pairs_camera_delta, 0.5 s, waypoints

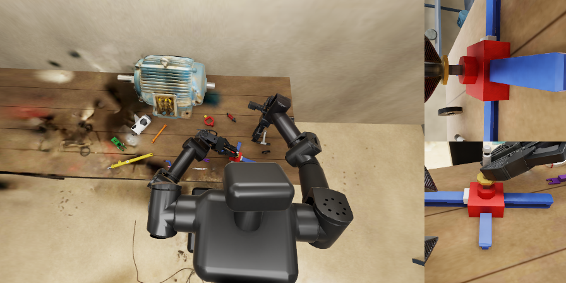R 255 -20 1116, -33 75 57, 24 -52 82, 49. L 142 74 1113, 80 43 41, 34 -90 27, 14. Camera 1179, 0 -29 -96

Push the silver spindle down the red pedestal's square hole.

R: position x=+0 y=+0 z=+0 grip=+1 | L: position x=+0 y=+4 z=+11 rotation rx=+0.0 ry=+0.0 rz=+0.1 grip=-14
